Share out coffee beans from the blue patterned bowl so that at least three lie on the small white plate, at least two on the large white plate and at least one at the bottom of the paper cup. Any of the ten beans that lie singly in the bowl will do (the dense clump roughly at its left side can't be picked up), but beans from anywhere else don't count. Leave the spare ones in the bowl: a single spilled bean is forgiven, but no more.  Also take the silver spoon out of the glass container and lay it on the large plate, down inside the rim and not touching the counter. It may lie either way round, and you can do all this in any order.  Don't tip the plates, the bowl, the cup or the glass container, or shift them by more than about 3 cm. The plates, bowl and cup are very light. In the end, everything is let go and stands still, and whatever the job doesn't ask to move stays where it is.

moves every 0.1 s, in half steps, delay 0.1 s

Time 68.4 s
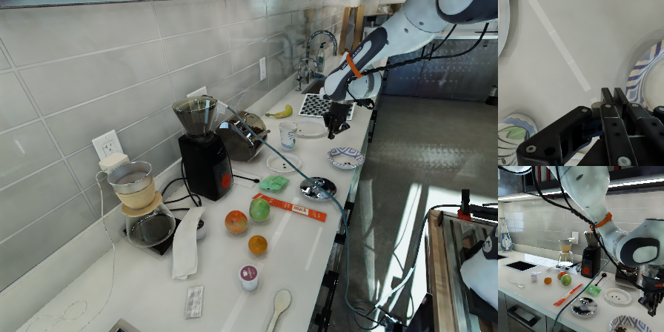C533 R576628494490598516549519415008e610502388

R474492609517532515492
R475490611517532515492
R475486613519530513492
R475484613519530513492
R473484613519530515492
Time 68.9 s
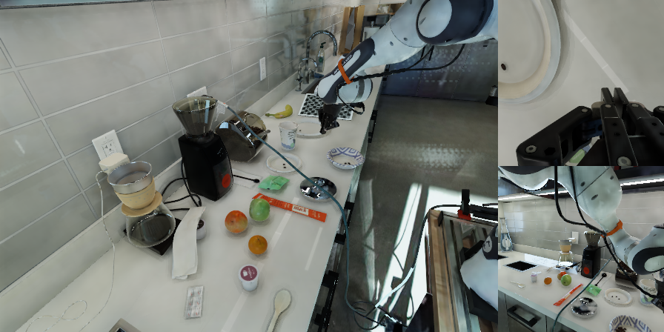C533 R572630512486595527532530410008e608512396

R469484615519530515492
R469484615521530513492
R467492615521530513492
R467500613521530513492
R468504607519528513492
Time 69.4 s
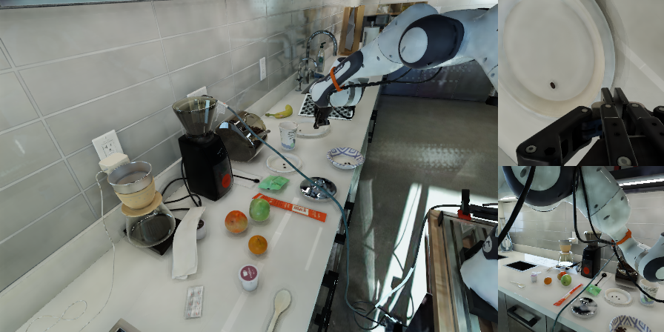C533 R567632531484590540513542410008e605526402

R475498585518522511492
R477502573516520509492
R481500561516518509492
R484498555514518509492
R484496547514516509492
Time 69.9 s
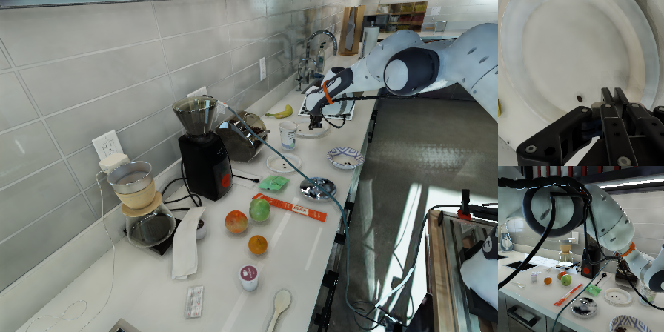C533 R565638541484587546503547412008e603539406

R486492543512514506492
R489482536512512504492
R489480532510508504492
R489478528508508504492
R491480526508506502492
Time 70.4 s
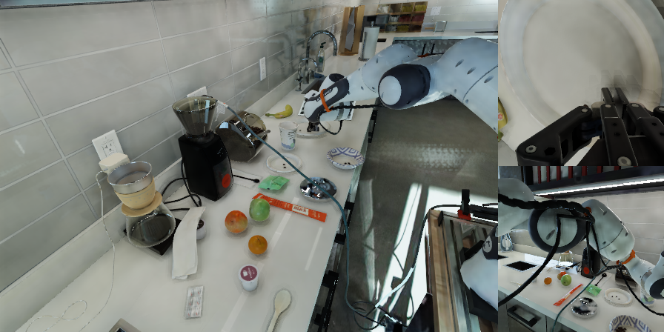C533 R564643545484585550498550414008e602548407

R491484524508506502492
R493484524506506502492
R493478522506506502492
R493474520506506502492
R495474514504506502492
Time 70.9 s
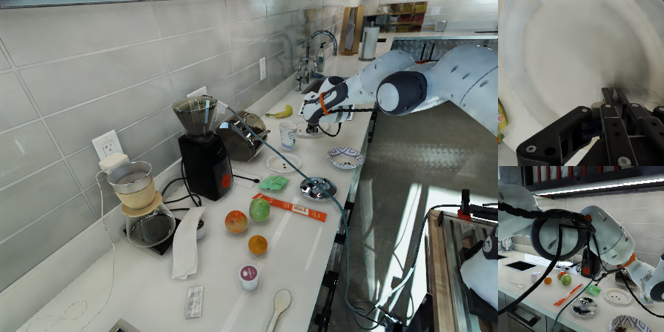C533 R563645546484584551497551414008e602551408

R496474512504506502492
R496474512504506502492
R496474512504506502492
R496476510504504500492
R496480508
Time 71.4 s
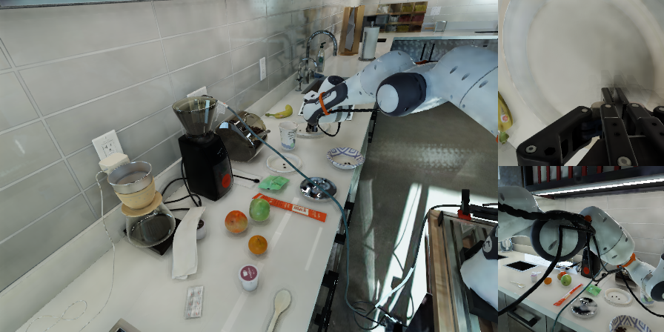C533 R563643547484584552495552415008e601552408

R498488504
R500494500
R504498498
R504498498
R504498498
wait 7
R502500496498500500514
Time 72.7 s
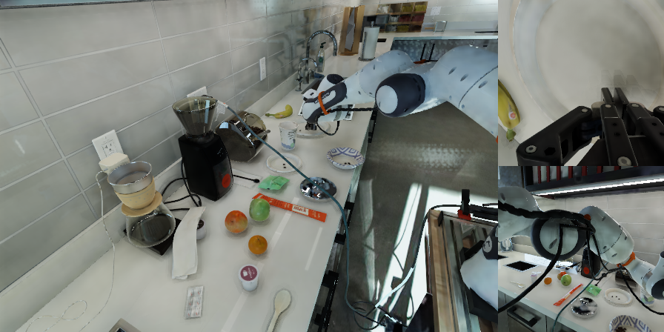C533 R563641548485583553495553416008e601552408

R500500496498500500506
R500498498500500500506
hold
R500476494498502500500
R500452490496504502500
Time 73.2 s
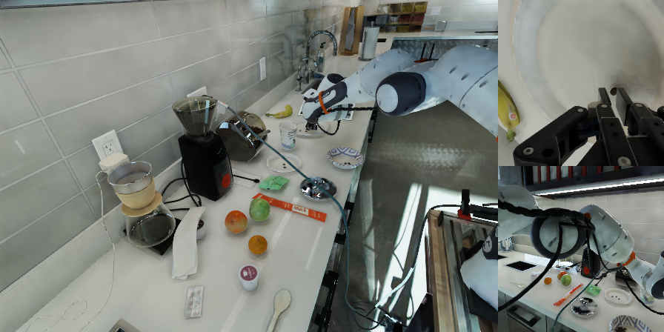C533 R563641548485583553495553415014e601548407

R507424464488514502500
R515406439478524501500
R522426409472528501500
R528450391470528501500
R535476379470528501500
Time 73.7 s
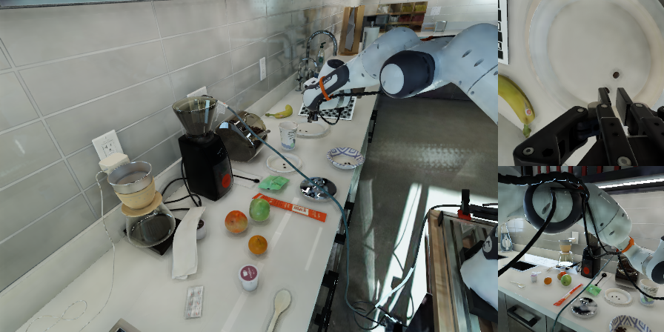C533 R564628543488586549485548413014e599536404

R530496401476520499500
R530504401476520499500
R528504401476522501500
R528504395476526501500
R521498415480520501500
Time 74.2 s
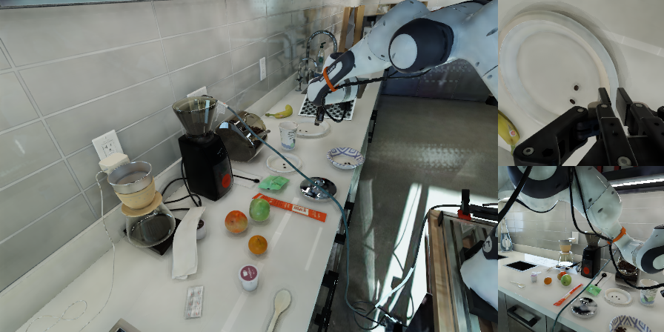C533 R570627527494592539473536411014e598521397

R520496413480520501500
R522494409478522501500
R524496401476524503500
R517494421482520501500
R517492419482520503500
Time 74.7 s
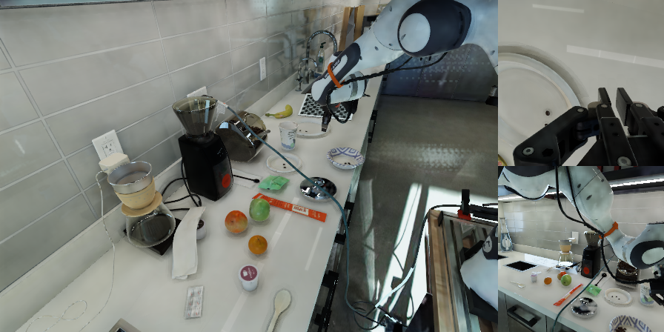C533 R575628510498596528460525412014e598510390

R519494415480522503500
R522494405478524503500
R515492425482518501500
R515490423482520501500
R515490419482522501500
